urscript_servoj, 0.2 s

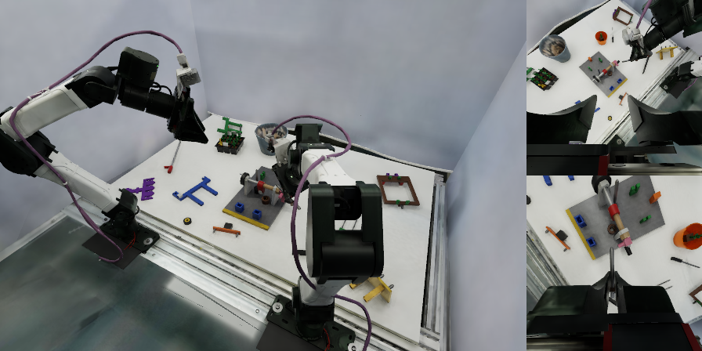R joints 28 74 57 -36 -20 -31, 262 -120 142, 33 56 -76, 90 -44 7, 8. L joints -50 56 77 -49 -4 -5, 187 98 332, 62 -63 -47, -70 -72 5, 65. Camera -290 -340 692, 68 37 -63, 47 -88 -1
servoj([0.4825, 1.2945, 0.9894, -0.6317, -0.3483, -0.5441]) # right
rq_move(233) # right
servoj([-0.8761, 0.9729, 1.3365, -0.8525, -0.0648, -0.0807]) # left
rq_move(68) # left

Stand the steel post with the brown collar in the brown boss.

servoj([0.5540, 1.2190, 1.0312, -0.5627, -0.4208, -0.4780]) # right
rq_move(255) # right
servoj([-1.0451, 1.0076, 1.4454, -0.9530, -0.1916, -0.2560]) # left
rq_move(66) # left
